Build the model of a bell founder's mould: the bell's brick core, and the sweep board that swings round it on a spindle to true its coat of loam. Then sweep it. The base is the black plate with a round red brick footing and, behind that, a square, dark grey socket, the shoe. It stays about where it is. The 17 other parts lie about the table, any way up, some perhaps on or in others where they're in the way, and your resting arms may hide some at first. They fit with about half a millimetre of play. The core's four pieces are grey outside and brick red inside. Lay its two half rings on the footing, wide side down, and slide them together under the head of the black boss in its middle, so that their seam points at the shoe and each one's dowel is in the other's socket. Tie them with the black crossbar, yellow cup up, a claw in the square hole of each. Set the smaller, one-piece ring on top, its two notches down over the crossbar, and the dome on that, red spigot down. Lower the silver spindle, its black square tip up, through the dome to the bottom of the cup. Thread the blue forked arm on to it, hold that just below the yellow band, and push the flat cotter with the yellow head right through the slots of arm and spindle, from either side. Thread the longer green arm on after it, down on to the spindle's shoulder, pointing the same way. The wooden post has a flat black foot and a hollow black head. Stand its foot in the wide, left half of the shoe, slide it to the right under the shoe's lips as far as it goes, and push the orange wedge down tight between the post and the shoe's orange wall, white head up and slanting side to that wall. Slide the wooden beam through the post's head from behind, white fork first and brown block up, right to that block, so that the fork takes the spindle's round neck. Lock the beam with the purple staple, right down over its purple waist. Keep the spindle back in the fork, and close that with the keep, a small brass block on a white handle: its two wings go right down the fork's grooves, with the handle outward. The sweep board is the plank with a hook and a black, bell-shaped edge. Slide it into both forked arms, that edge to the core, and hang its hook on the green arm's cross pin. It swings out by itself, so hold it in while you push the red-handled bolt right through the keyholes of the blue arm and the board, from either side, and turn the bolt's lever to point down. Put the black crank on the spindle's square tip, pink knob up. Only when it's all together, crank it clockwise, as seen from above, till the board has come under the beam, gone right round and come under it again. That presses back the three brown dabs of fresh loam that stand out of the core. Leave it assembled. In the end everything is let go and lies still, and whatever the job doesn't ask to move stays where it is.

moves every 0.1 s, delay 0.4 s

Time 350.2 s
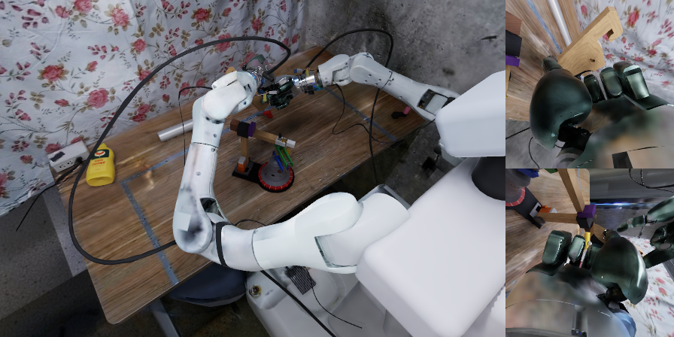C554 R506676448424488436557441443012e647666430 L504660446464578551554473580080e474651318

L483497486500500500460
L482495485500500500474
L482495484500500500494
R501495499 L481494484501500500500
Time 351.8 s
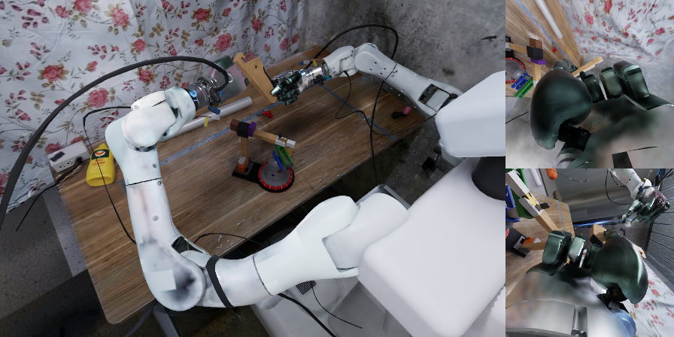C554 R515658437441460430571433478012e647663431 L486635410493566575573452549033e471640291

R513487482485491503492 L547490502504514494500e498497506
R511489484487492503492 L546502515501509497500
R510492485489493502492 L542503522500505499500
R508494489491494501492 L533503522
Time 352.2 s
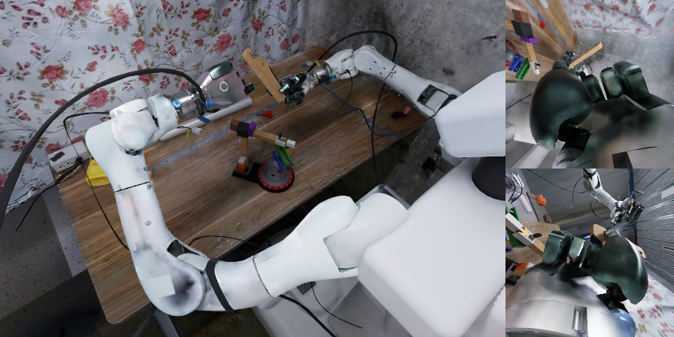C554 R521650430452443433576435501012e646664431 L497628403516559579577442527033e471639292

R506495491493495501492 L525501518e498497510
R504498494495497500492 L516500512e498493503
R503499495497498500492 L509502507
R501501497 L504502503
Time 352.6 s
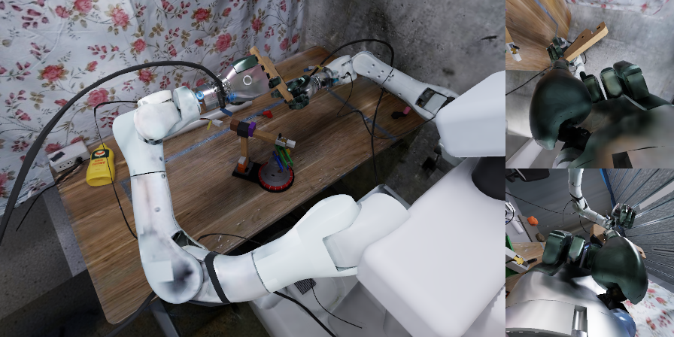C554 R525646425460433437577438517012e645666430 L512629411523558578577440522033e470639296

R501500497
R500500498
hold
hold
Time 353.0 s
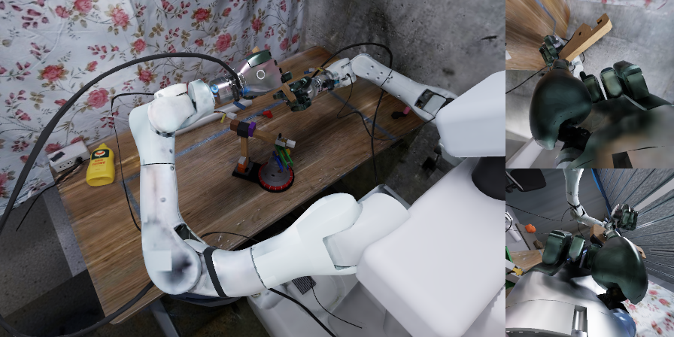C554 R526646424462431439577439521012e645666429 L516629413523558578577441522033e470639298

hold
L502504507501500499500
L504509514
L505514516
L504513514
L503509512
L503505509
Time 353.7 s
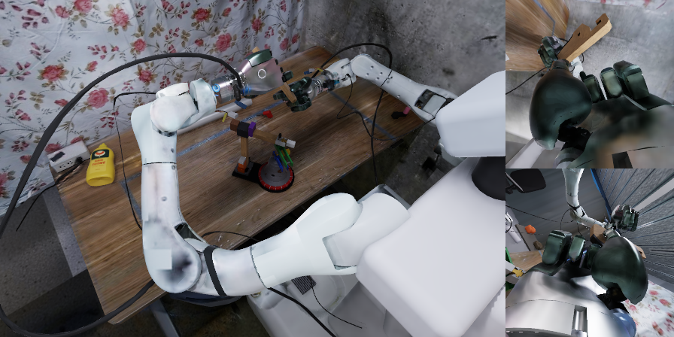C554 R526646423462431439576439521012e645666429 L516631417523557579577440521033e470641300

L502504507
L501505507e499498502
L501505507e499498502
L500505505
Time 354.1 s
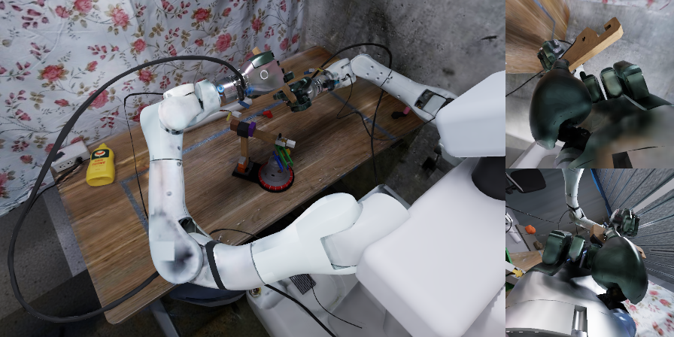C554 R526646423462431439576439521012e645666429 L518634421523558578577440521033e470643303

L500505505
L501504506
L501503504
hold
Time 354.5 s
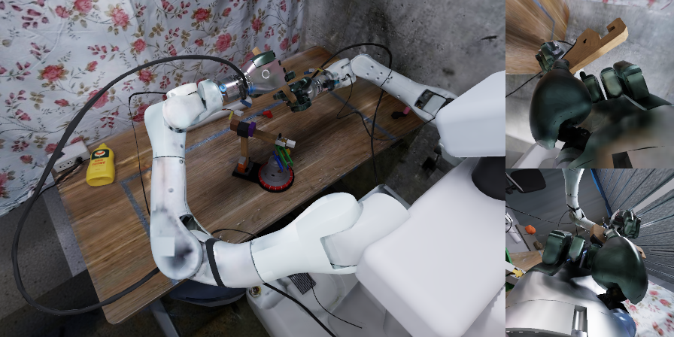C554 R526646423462431439576439521012e645666429 L519636423523558578577440521033e470643305

L499500501500500500468
L499500500500500500468
L499500500500500500491
L499500500500500500491
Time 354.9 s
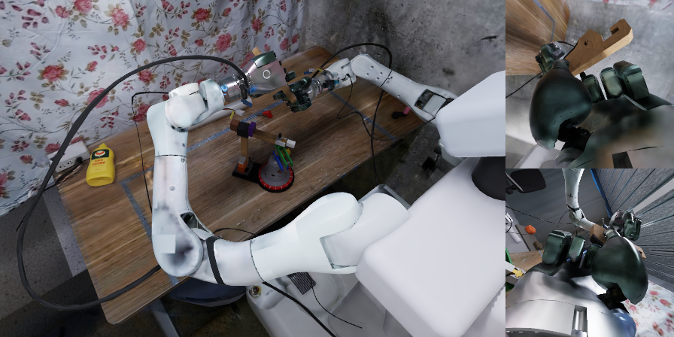C554 R526646423462431439576439521012e645666429 L519637424523558578577440521033e470643306

L499500500500500500491
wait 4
R500501500500500500524
R500501500500500500524
R500500500500500500516
hold
hold
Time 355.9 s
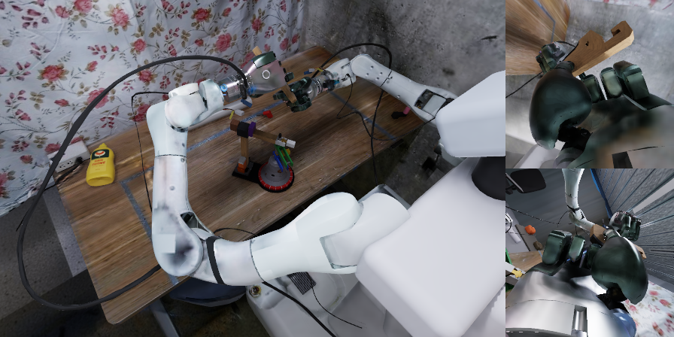C554 R526646423462431439576439521013e645666429 L519637424524558578577440521012e470643306

hold
hold
R504507506
R508514512
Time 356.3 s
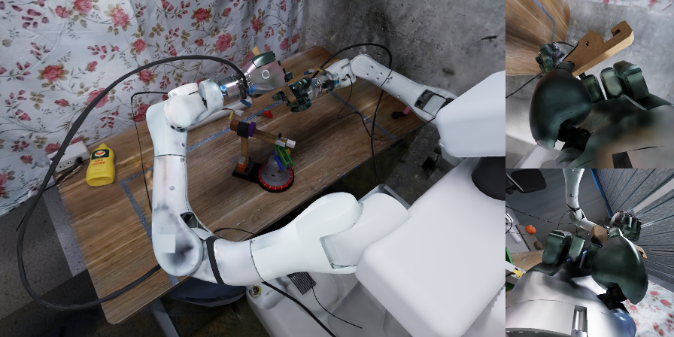C554 R526646423462430439577439522030e645666429 L519637424523558578577440521012e470643306

R512524522
R515529527
R512528528503503498500 L504494502
R508524526506505496500 L507489503501499501491
R506525528512508494500 L513493499502499504491
R505529531516511492500 L516500495503499506491
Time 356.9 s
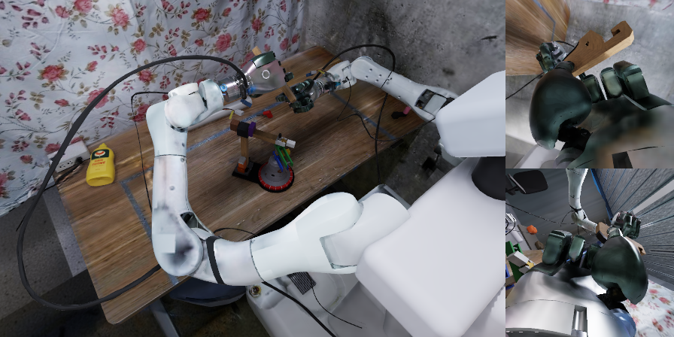C554 R530653430463430438577440522030e646665430 L519637424523558578577440521012e470643306

R504530533518512491500 L521522483504497510491
R504529530518511491500 L524543474505496514491
R503528528518510491500 L527559468505496515491
R503528527518510491500 L528562468505496514491
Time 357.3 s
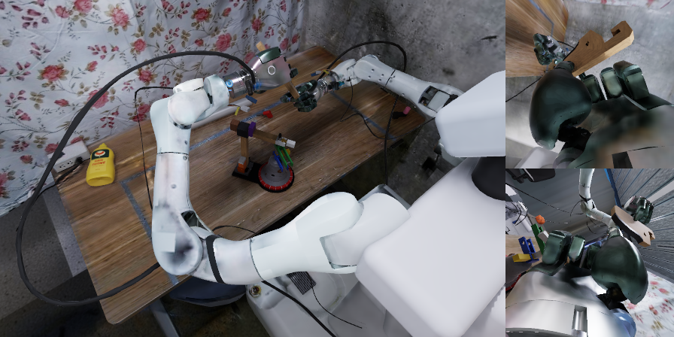C554 R533665441450444434573431504030e650662431 L523634425519556580579443521012e471644303

R502527526518511492500 L529563467504496513491
R502527526518511492500 L530564466503497512491
R501527525518510491500 L530563466502497511491e526513455
R501526525518510491500 L531563465502497510491e531521458
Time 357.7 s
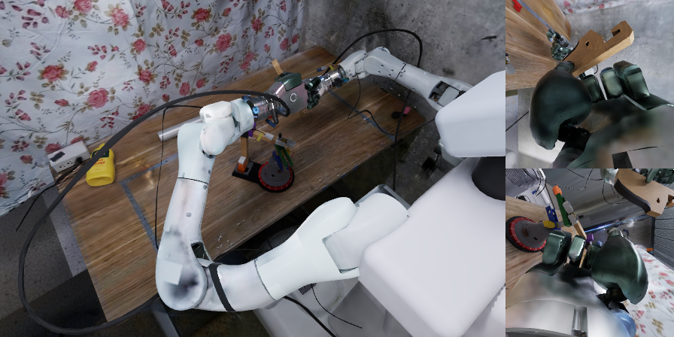C554 R534677453434469431561425475030e656659431 L531651416502550587588458522012e475646287

R500526524518510491500 L530559465503496508491
R500528524518510491500 L530559464502497508491
R500528524518510492500 L528559463501497507491
R500529523518510491500 L526559464501497507491e534511465
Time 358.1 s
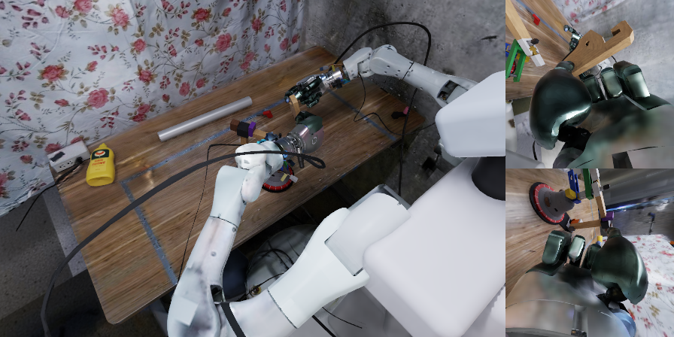C554 R534691466420499440543429444030e661657429 L540675404485540591594477525012e484649267

R499529522518510491500 L519559464500497506491e533510467
R498529521517510491500 L512558465500496505491
R497531520517510491500 L497551471500497504491
R497531520517510491500 L489545475499498503491
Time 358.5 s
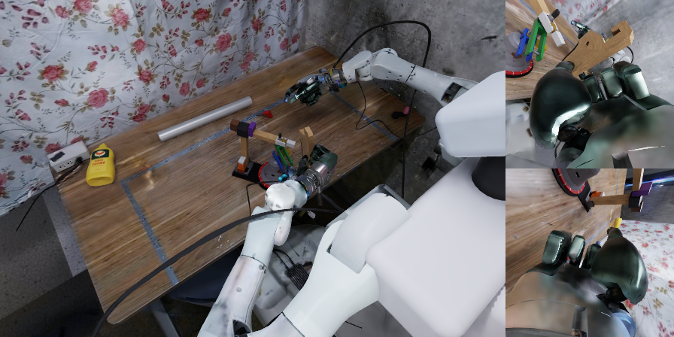C554 R535702477413524456524443421030e662659428 L547695393475530592595491528012e495652254

R496532519516510491500 L481535485500498503491
R495533520516510491500 L480530492500498502491
R493533521517510491500 L482523501
R494535523517510491500 L484519507500499502491
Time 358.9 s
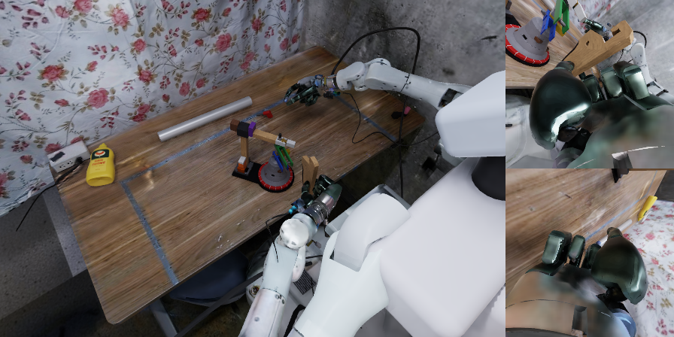C554 R534712487412541476507461408030e659663427 L546710385471525592595497531012e502653247

R493534519514509492500 L487513511
R493532517512508492500 L489511512
R494523511507505495500 L492508511
R495516506503502497500 L493507509
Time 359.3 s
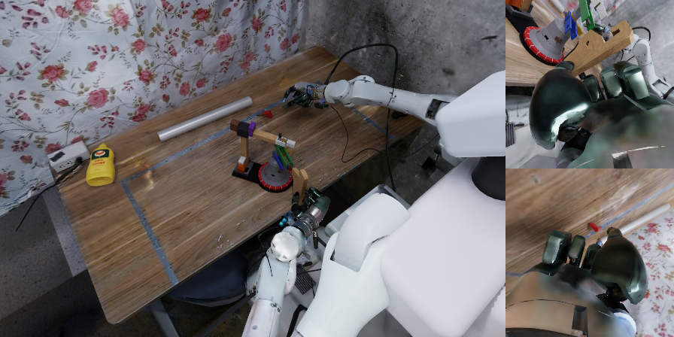C554 R531726498417556504488488401030e649671424 L538721385468524592594499533012e503656247

R498507506 L496505506e494502508
R497502503 L497504504e492499507
R498501502 L499502502
hold
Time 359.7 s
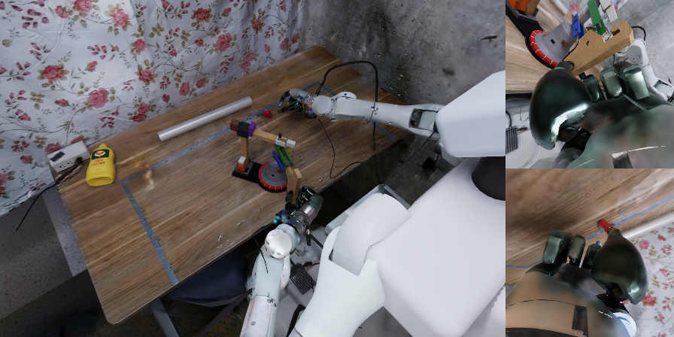C554 R529734501421560513482498402030e642675423 L536723388468524592594499533012e503659249

hold
hold
hold
hold
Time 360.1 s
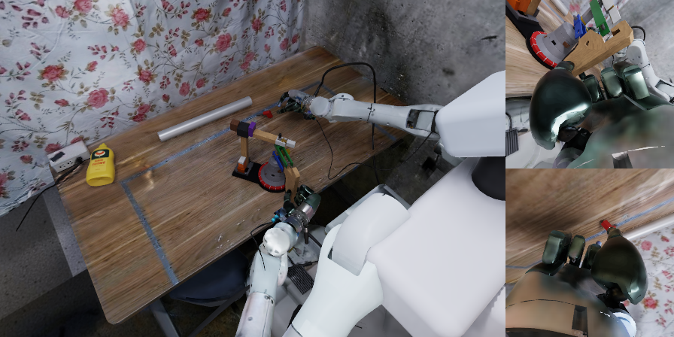C554 R528735502421560514481498402030e640675423 L535724389468524592594499533012e502660251

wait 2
R494504501500501500500
R488508503500502500500
R482513503
R481516505
R485515505
R490513504
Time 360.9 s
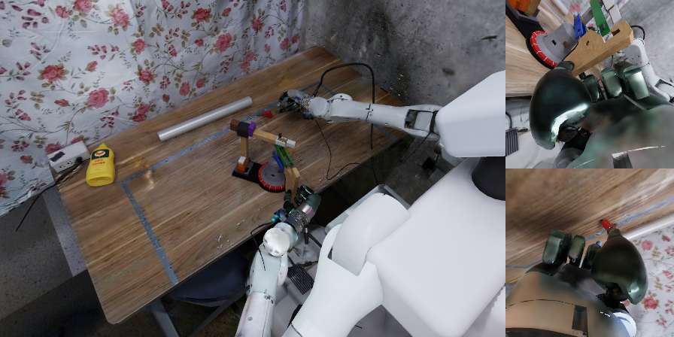C554 R525736503421560515480498402030e635676423 L535724389468524592594499533012e502660251

R494509503
R494507502
R497504502
R500502501
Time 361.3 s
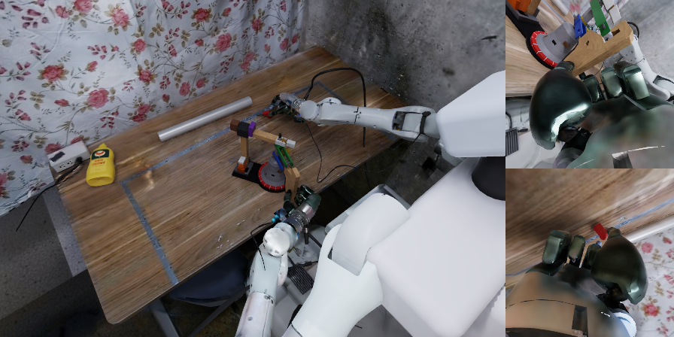C554 R519741504421560515480499402030e629676422 L535724389468524592594499533012e502660251

R501501500500500500469
R501500499500500500469
R501500499500500500490
R501500500500500500490
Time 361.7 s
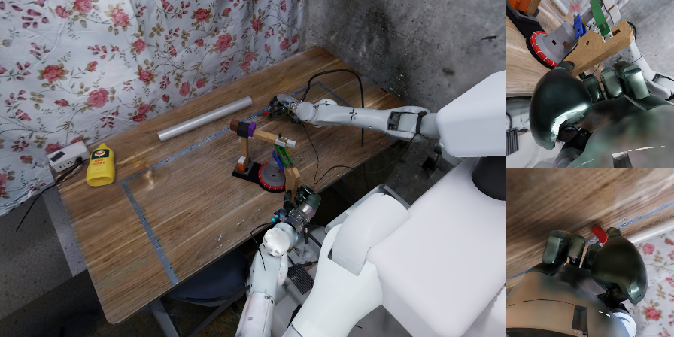C554 R517742505421560515480499402022e626676422 L535724389468524592594499533012e502660251

R501500501500501500490
R501496501
R501493500
R499482499
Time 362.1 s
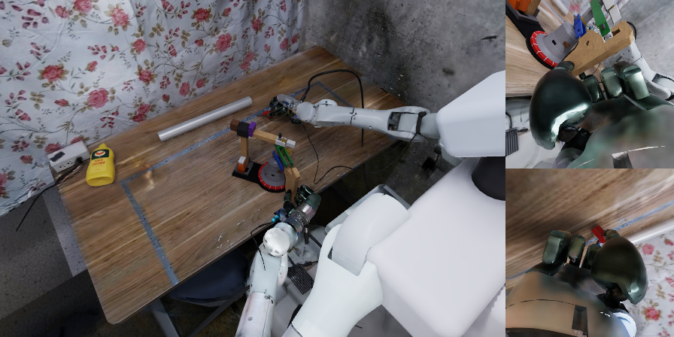C554 R517742504421560515480498402014e626676422 L535724389468524592594499533012e502660251

R500475500
R498470500
R497470500
R497481500
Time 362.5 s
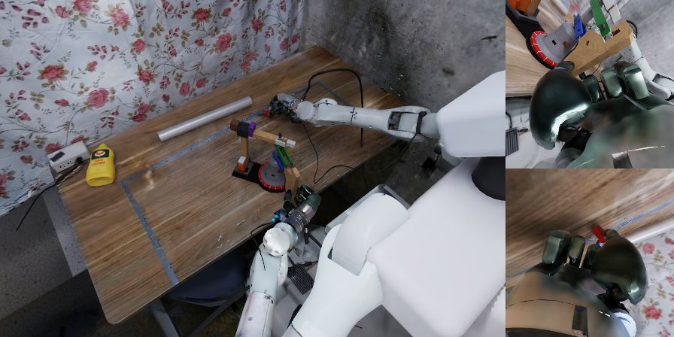C554 R518739504422560516479498402014e627675423 L535724389468524592594499533012e502660251

R498492501
hold
hold
hold
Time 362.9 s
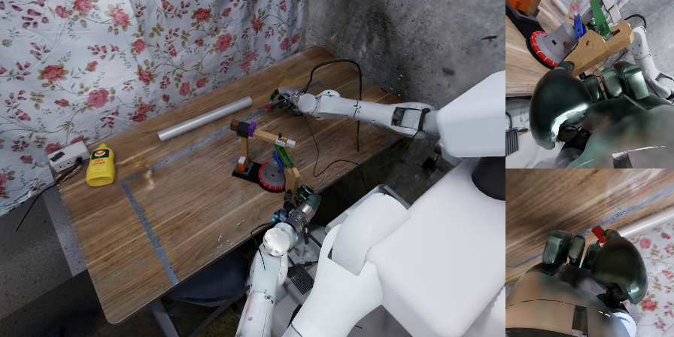C554 R517730504421560516479499402014e629674424 L535724389468524592594499533012e502660251

R505496502
R510493504499500500490
R520487495493499501490
R526484484487499503490
R531481470480499505490
R532480458475499506490
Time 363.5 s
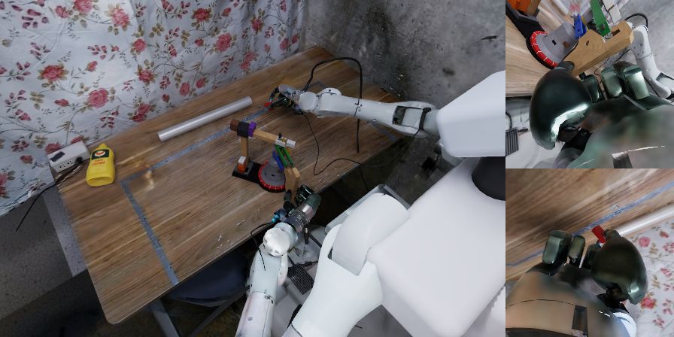C554 R519729505422560516479498402014e632673425 L535724389468524592594499533012e502660251

R532482453474499506490
R530483454474499506490
R529488451473499506490
R529489452474500506490
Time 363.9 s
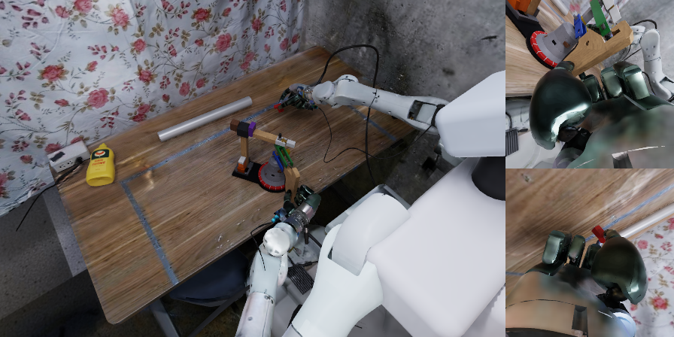C554 R532725493419558497481469407014e644671426 L535724389468524592594499533012e502660251

R527492451474500506490e531488495
R526493450473500505490e532484497
R526496454475500504490
R524499449473500504490
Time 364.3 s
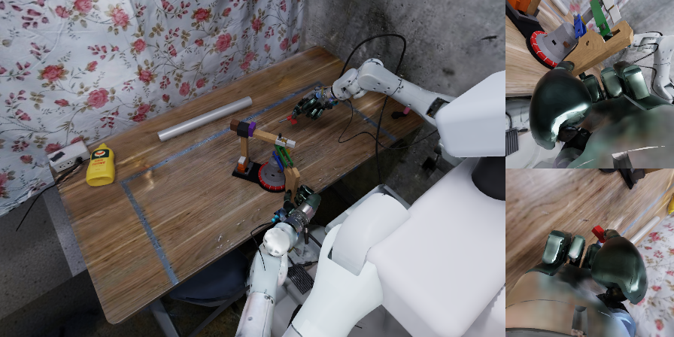C554 R543721471415546474487434426014e656668424 L535724389468524592594499533012e502660251

R520500445473500505490
R516500445473500505490e523490491
R507500447476499504490e518489495
R502505454481499502490
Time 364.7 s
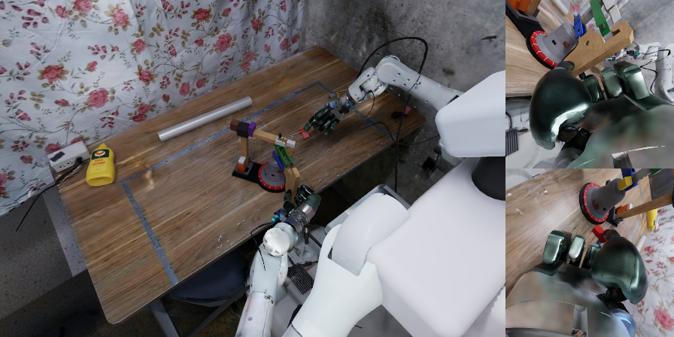C554 R553718446412523458495408461014e667665420 L535724389468524592594499533012e502660251

R492504460486499502490
R487503470491500501490e499501501
R486502482496500500490e499493507
R489503488
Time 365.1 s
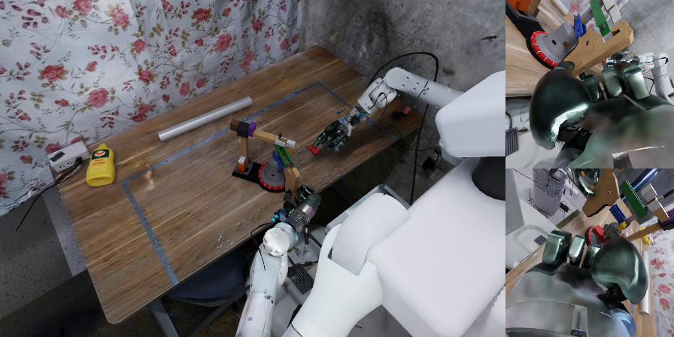C554 R555717428412505452500401489014e672664418 L535724389468524592594499533012e502660251

R492501491
R494500494
R496500498e501491507
R497499498e502490506
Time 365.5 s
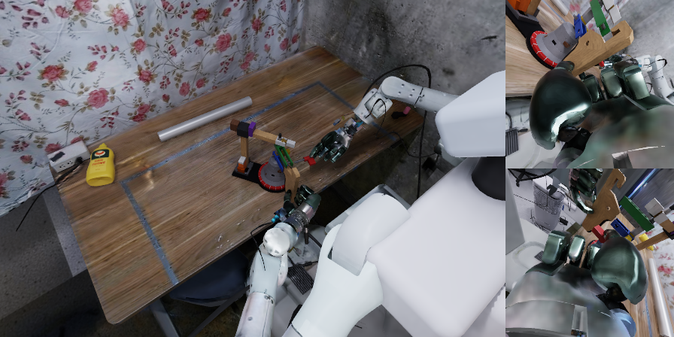C554 R551718419412501452501400497014e672664418 L535724389468524592594499533012e502660251

hold
R499500497
hold
hold
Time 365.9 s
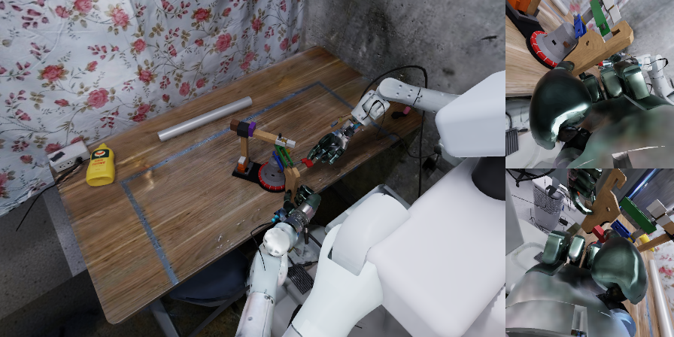C554 R549718418412501452501400497014e671663419 L535724389468524592594499533012e502660251

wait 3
L500500500500501501491
L499500503
L498500505
L498500506
L499500505
L499500506e495501506
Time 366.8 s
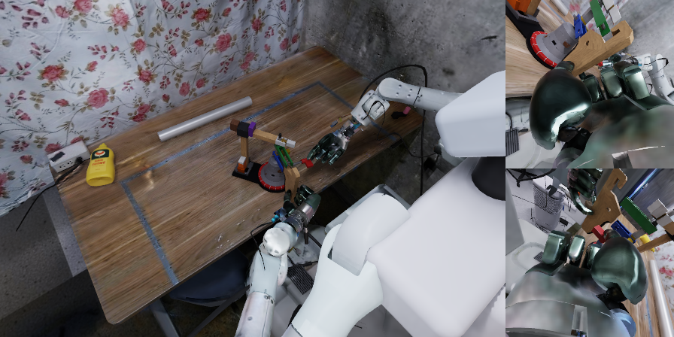C554 R549718418412501452501400497014e671662419 L535724390468524592595500532012e502660252

L498500506e494501507
L497500507
L497500508
L497500508
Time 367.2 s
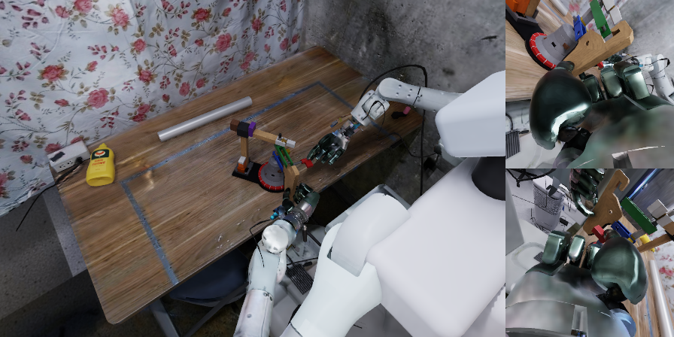C554 R549718418412501452501400497014e671662419 L534724391468524592595500533012e501661253

L497499507
L498499507
L499500505
L500500503e495498504
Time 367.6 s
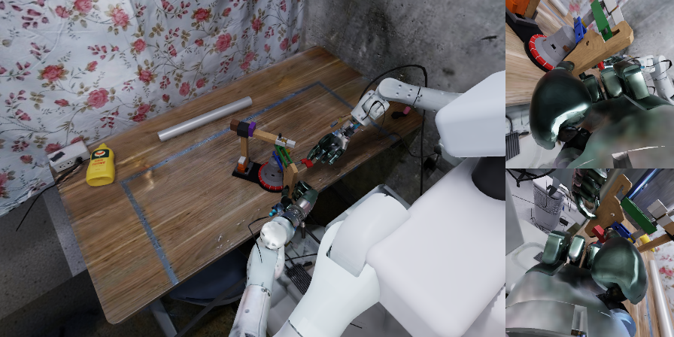C554 R549718418412501452501400497014e671662419 L533724394468524592595501532012e500662255

Le495497503
hold
hold
hold
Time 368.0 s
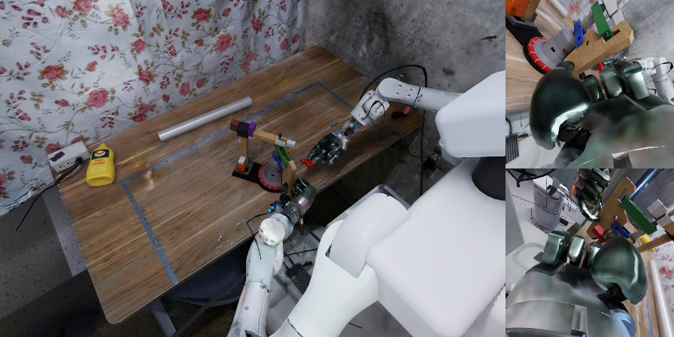C554 R549718418412501452501400497014e671662419 L532724396468524592595500533012e500663256

hold
L501499500500499500491
L500499503
L499500505
L498500506
L497500506
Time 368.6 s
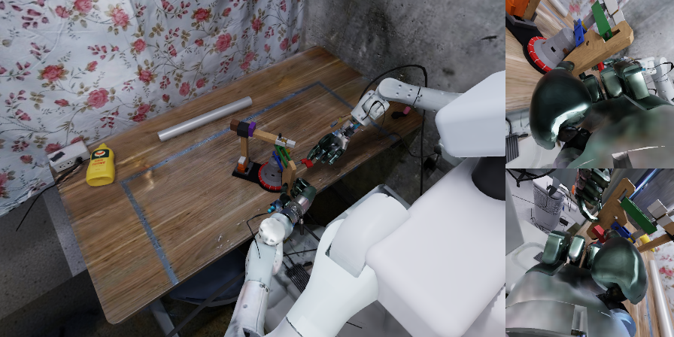C554 R549718418412500452501400497014e671662419 L532724396468524592594500533012e499663257

L498500506
L498500506e495500506
L497500507e494500507
L496500508
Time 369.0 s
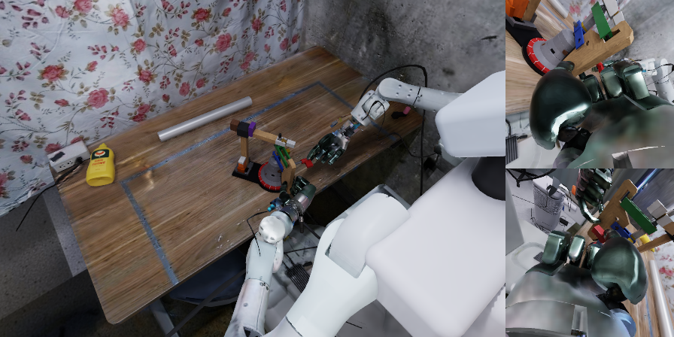C554 R549718418412500452501400497014e671662419 L532724398468524592594500533012e499664258

L497500506
L498499504
L499500503
L499500502
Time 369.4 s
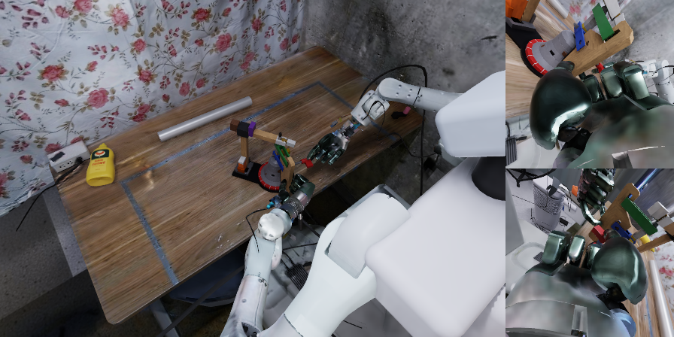C554 R549718418412500452501400497014e671662419 L531724401468524592594500533012e498665260

hold
hold
hold
hold
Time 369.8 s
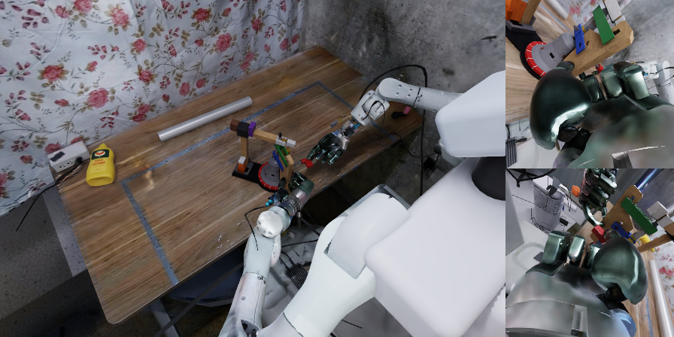C554 R549718418412500452501400497014e671662419 L531724401468524592594500533012e498665261

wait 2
L501500500499499499491
L501500501
L500498501
L500501501
L500504501
L500505500
L500505500
